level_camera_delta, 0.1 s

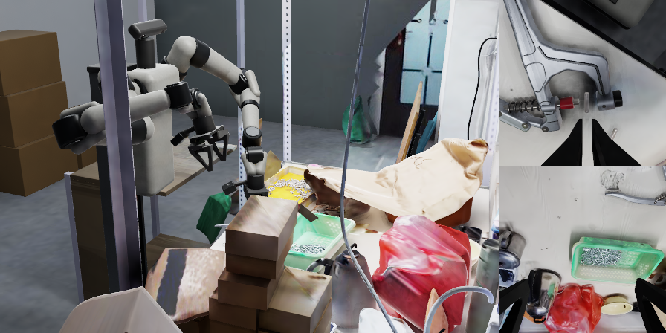R -95 542 1520, 29 95 -12, 35 1 94, 90. L 19 797 1746, 0 100 0, -18 0 98, 8. Camera 828, 0 34 94, 100 0 0

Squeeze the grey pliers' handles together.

R500500500500500500499 L501487492500484499505
